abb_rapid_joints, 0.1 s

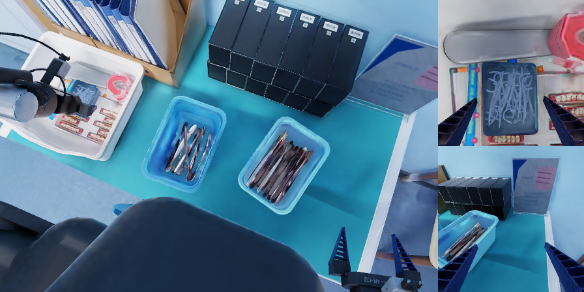R joints 65 -44 -11 -138 5 -15 -47, 240 -314 228, 93 25 -27, 25 -97 -1, 103. L joints 13 56 7 -93 61 52 96, 308 506 29, 44 0 -90, 2 -100 1, 103. Camera 150 -14 884, 22 9 -97, 38 -92 0
T_ROB_R: MoveAbsJ [65.1,-43.7,-11.5,-137.9,5.0,-15.0,-47.2], vmax, fine, tool0;
T_ROB_R: g_MoveTo 103.4;
T_ROB_L: MoveAbsJ [12.8,56.4,7.3,-92.6,60.6,51.8,95.7], vmax, fine, tool0;
T_ROB_L: g_MoveTo 102.6;

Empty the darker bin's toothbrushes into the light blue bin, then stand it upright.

T_ROB_L: MoveAbsJ [16.7,59.5,11.5,-97.9,64.7,54.5,95.4], vmax, fine, tool0;
T_ROB_L: g_MoveTo 103.3;
